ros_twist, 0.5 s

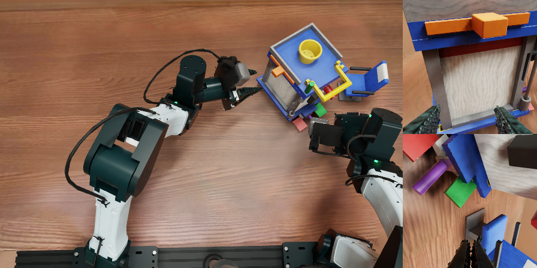R 327 -311 95, 75 -2 -66, 66 0 75, 0. L 415 -98 141, 25 -96 -15, -97 -24 -4, 40. Camera 18 46 899, 33 -1 -95, -3 -100 0

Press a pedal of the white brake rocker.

right_twist: {linear: {x: 0.049, y: 0.004, z: -0.018}, angular: {x: 0.17, y: -0.07, z: 0.13}}
right_gripper: {position: 0.000}
left_twist: {linear: {x: 0.030, y: -0.002, z: -0.021}, angular: {x: -0.09, y: -0.03, z: 0.29}}
left_gripper: {position: 0.040}
